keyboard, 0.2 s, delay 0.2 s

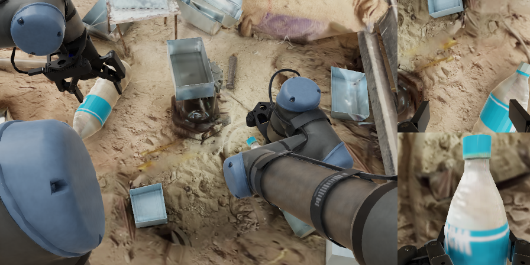R 211 854 456, 1 100 0, 89 0 45, 60. L -194 698 560, 24 96 -12, -97 23 -11, 87. Camera 879, 3 83 56, 100 -4 0

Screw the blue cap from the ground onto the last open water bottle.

R> r8 z27 L> a17 f13 w13 i3 e7 j4
